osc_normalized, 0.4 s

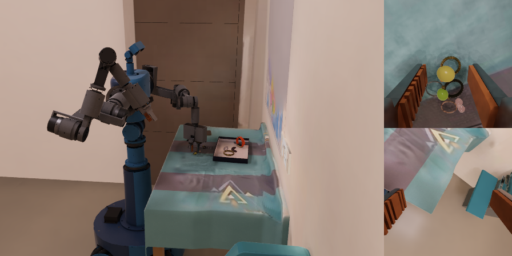R 217 -487 382, 57 0 -82, 48 -81 33, 68. L 349 7 28, 0 -2 -100, -90 44 -1, 32. Camera 517 -1776 818, -10 93 -34, 99 10 0

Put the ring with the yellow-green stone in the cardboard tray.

[0.000, 0.000, 0.000, 0.000, 0.000, 0.000, -1.00, -0.006, 0.004, -0.020, 0.000, 0.000, 0.000, 0.15]
